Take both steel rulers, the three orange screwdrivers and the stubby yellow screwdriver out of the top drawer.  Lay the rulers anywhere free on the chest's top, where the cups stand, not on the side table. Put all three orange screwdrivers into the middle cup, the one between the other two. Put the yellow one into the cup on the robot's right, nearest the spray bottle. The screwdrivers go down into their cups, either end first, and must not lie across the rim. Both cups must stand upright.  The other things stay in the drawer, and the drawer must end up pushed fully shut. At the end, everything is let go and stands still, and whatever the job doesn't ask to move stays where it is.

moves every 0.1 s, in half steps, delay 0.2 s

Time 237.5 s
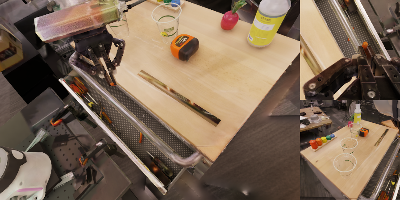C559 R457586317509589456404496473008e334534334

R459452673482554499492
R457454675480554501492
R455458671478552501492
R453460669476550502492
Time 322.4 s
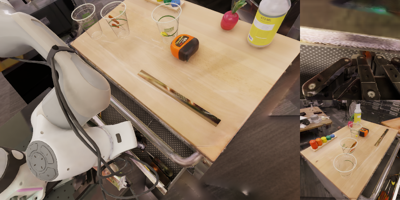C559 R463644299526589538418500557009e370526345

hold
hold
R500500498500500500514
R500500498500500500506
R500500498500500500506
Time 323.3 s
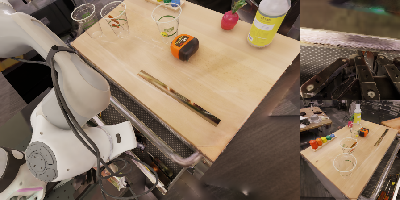C559 R462644299526589538418500558015e370526345

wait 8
R502502500
R500504500
R500506498
R500508498
R500508498
R500508498
R500508498
R500508498
R500508498
R502506498
R504504498
R506502500
R506502500
R506502500500500498485
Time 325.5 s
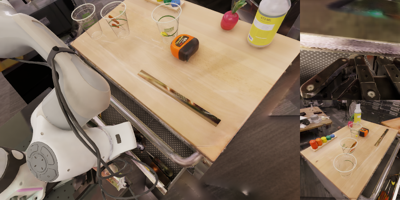C559 R462645299526589538418499557015e370526345

R506502500500500498485
R506502500500500498488
R504502502500498498491
R504502502500498498491
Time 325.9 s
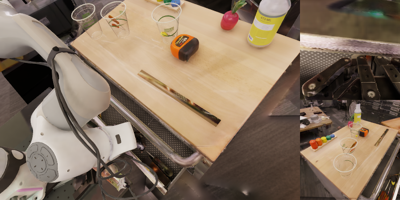C559 R462645299526589538418499558009e370526345

R504502502500498498491
R502502502
hold
hold
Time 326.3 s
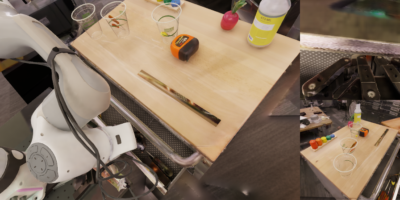C559 R462645299526589538418500558009e370527345

hold
hold
hold
hold
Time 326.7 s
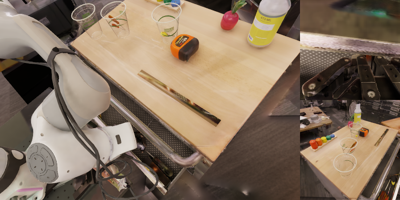C559 R462645299527589538418500557009e370527345

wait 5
R498494502500508500491
R498484500500516500491
R494468498502530498491
R488450497504544498491
R478436499506550498491
R470424500508550497491
R466430500506552500491e422380437
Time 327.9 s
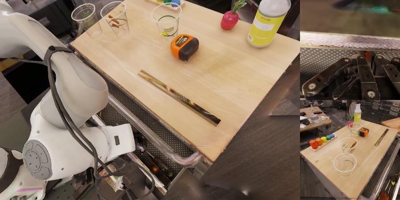C559 R464643298532588534425502566009e367525344

R466442496504556504491e438380434
R466456496505558508491
R468464496505560512491
R467468492503556516491
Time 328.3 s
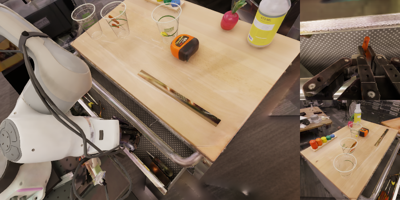C559 R464635297541587525442503582009e357516339

R469472492501554518491
R472472494499550518491
R474474496499548518491e542388433
R476474496499546518491e554386428
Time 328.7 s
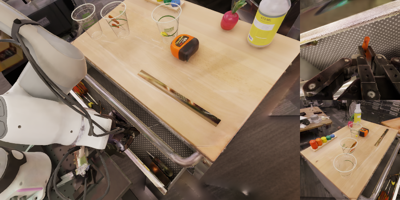C559 R462632296542589514465502594009e354506333

R476474498501546520491
R478476497503544520491
R482478495505544520491
R484478495507542518491
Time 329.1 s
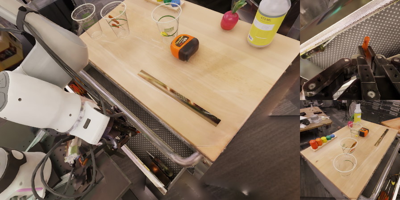C559 R460629295538592503485503599009e358496328

R484480495507540516491
R484480495507538516491
R484482497507536514491e576418405
R484482497507534514491
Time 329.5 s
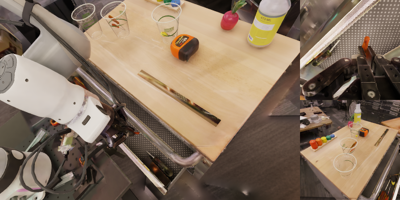C559 R459627294531595497503502600009e366486321

R482484497507532514491
R480488495507530514491
R477490491505530512491
R473478490509536519491
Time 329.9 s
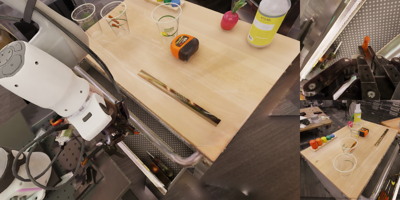C559 R460625294526596494518501598009e373479313

R467464492512542529491
R459452493517550539491e421500489
R457444489519558545491
R469456484510544533491
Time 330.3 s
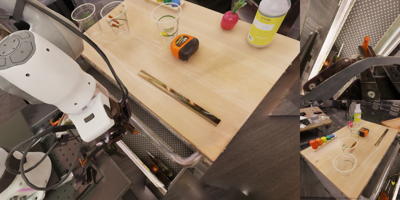C559 R459622295515599497534498594009e372476308

R479468485501528520491
R481486491497514510491e473512512
R478496493494508506491
R478498493494506506491
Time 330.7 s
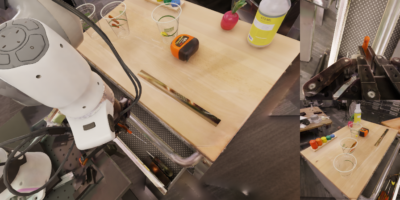C559 R457616294500600504552497585009e367477309

R478500495496504506491
R482500495496504504491
R486500493
R490502493
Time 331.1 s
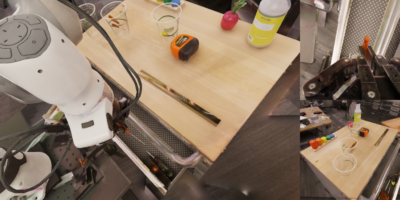C559 R456615294498600502554499584009e365478310

R494502494
R498502496
hold
hold
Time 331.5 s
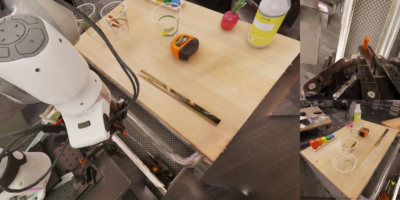C559 R454615293498600501555500584009e364478310

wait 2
R495500508e490504505
R474498532500508504491e455524519
R444498564500518506491e402554534
R416494596500528506491e343592546
R397492617500534504491e288636542
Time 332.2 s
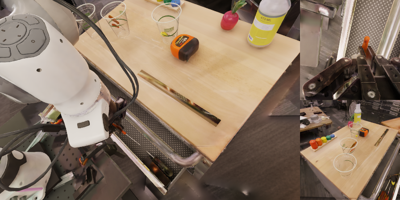C559 R452616295495600502556501583009e361479310

R384490622498536500491e253676524
R383492614498534498491e249706496
R392492599500530494491e270716469
R415494578501524492491e313704454
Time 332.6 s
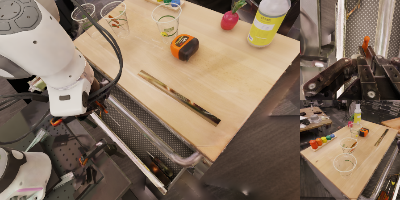C559 R432615317486599509570504571009e336494311

R447494551503516492491e369664458
R481498523501510492491e426614479
R504500506502506494491
R512504501504506496491
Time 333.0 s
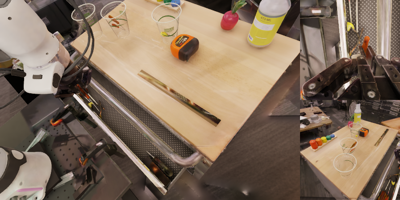C559 R419614327487599510576503565009e314513306

R510506503504504500491
R506508506504504500491
R505508508
R504508506
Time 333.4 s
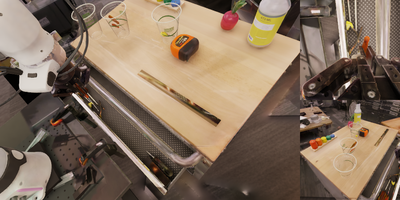C559 R420613327490599509577502564009e310519305

R504506502
R504504500
hold
hold
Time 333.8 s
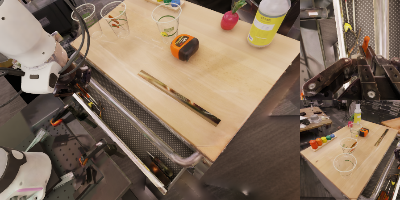C559 R420614328490599511578501563009e310520305

hold
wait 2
R498524504
R498546504502496500491
R500546502
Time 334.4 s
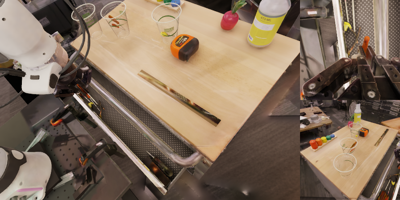C559 R420614328490599511578501562009e310521306

R508548499500498500491
R512542499500502498491
R514540503502504498491
R512528503
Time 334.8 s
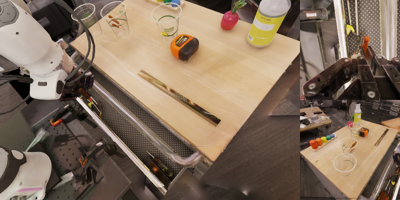C559 R419621328489599511578502562009e310523308

R510522501502514498491
R510520501502524496491
R508516501500524498491
R506516498500530498491
